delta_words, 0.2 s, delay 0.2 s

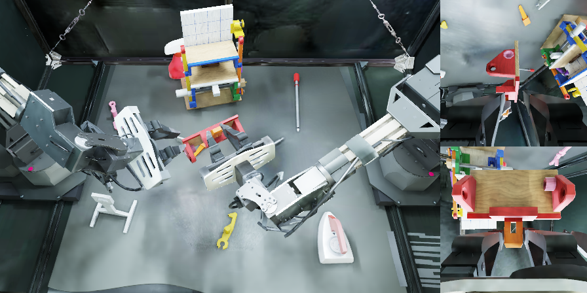R -13 563 395, -45 23 86, -88 2 -47, 22. L -90 558 369, 53 66 53, -47 -29 84, 21. Camera 810, -1 84 54, 100 1 0

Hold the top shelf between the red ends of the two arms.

R near 1 tipaway 0 close 22 L left 2 up 2 away 3 tipaway 0 open 1
